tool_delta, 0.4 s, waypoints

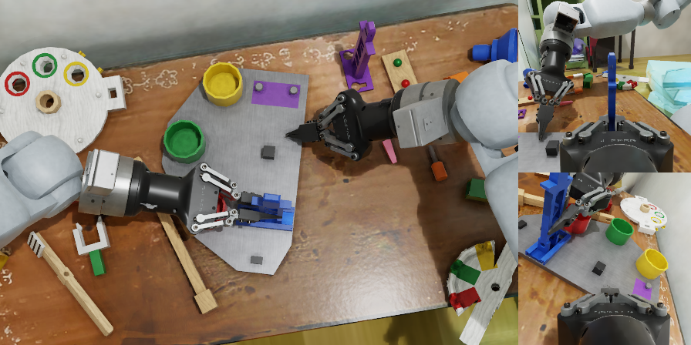R 28 843 253, -76 64 7, -24 -38 89, 0. L 3 802 135, 95 29 -11, -12 0 -99, 10. Camera 864, -2 97 23, 100 2 0

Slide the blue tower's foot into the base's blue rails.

R493492503502498501500 L496499490500500500490
